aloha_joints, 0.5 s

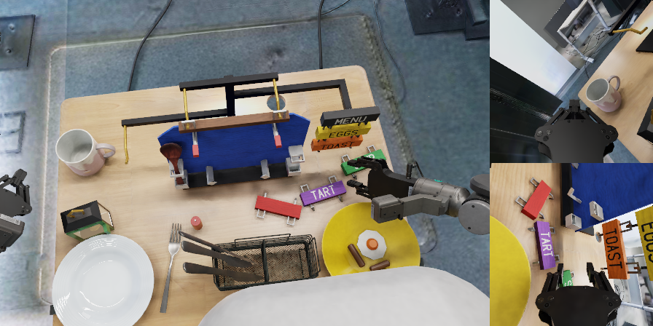R joints 13 78 -61 -102 -6 -17 -1, 356 -230 84, 55 63 -55, 72 -2 70, 41. L joints 14 95 48 -95 -19 -41 37, 402 422 203, 92 -34 -18, -36 -62 -70, 0. Camera 96 43 912, 36 -5 -93, -13 -99 0
[0.240, 1.654, 0.836, -1.656, -0.340, -0.719, 0.651, 0.00, 0.232, 1.355, -1.069, -1.779, -0.112, -0.297, -0.025, 0.57]

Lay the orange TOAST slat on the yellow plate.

[0.240, 1.654, 0.836, -1.656, -0.340, -0.719, 0.651, 0.00, 0.103, 1.332, -1.123, -1.829, -0.406, -0.081, -0.499, 0.58]
